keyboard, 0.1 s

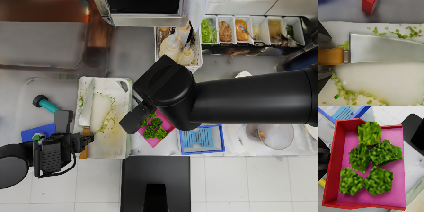R 37 544 63, 22 97 -14, -67 25 70, 18. L -307 678 -37, 0 98 21, 100 0 -3, 49. Camera 707, 1 99 14, 100 -1 0

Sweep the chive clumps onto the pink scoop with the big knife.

R> d4 r2 w2 q3 x18 L> z2
